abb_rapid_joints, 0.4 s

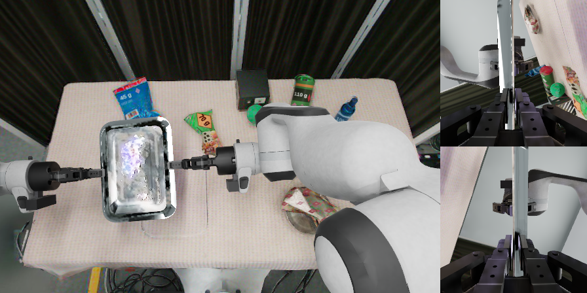R joints 17 30 1 -127 99 94 46, 427 152 171, -14 99 0, -36 -5 93, 8. L joints 41 32 5 -122 -55 74 -133, 394 350 168, 13 -99 -2, 36 7 -93, 7. Camera 182 29 879, 39 1 -92, 5 -100 1
T_ROB_R: MoveAbsJ [17.4,30.4,1.2,-127.0,99.2,94.5,46.2], vmax, fine, tool0;
T_ROB_R: g_MoveTo 7.9;
T_ROB_L: MoveAbsJ [41.4,32.3,4.8,-121.8,-54.8,73.6,-133.0], vmax, fine, tool0;
T_ROB_L: g_MoveTo 7.3;

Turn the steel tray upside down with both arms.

T_ROB_R: MoveAbsJ [17.4,32.2,2.1,-126.5,99.3,96.6,66.4], vmax, fine, tool0;
T_ROB_R: g_MoveTo 0.0;
T_ROB_L: MoveAbsJ [39.1,35.4,7.1,-119.7,-56.2,73.5,-153.2], vmax, fine, tool0;
T_ROB_L: g_MoveTo 0.0;
